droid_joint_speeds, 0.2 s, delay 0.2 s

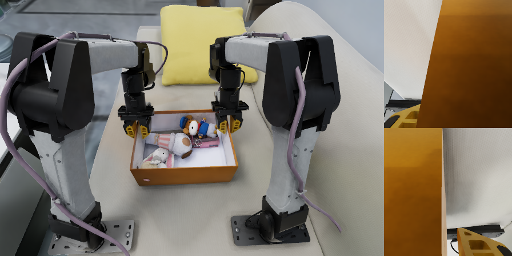R joints 14 119 94 -92 -4 13, 276 -146 87, -46 -5 -89, 2 -100 4, 17. L joints -16 119 91 -89 7 -14, 267 135 78, -47 2 -88, 0 -100 -2, 17. Camera -51 -7 556, 58 -4 -81, -4 -100 2

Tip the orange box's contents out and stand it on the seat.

[0.01, 0.01, 0.02, -0.01, 0.01, 0.01, 1.00, -0.01, 0.03, 0.04, -0.04, -0.01, -0.01, 1.00]
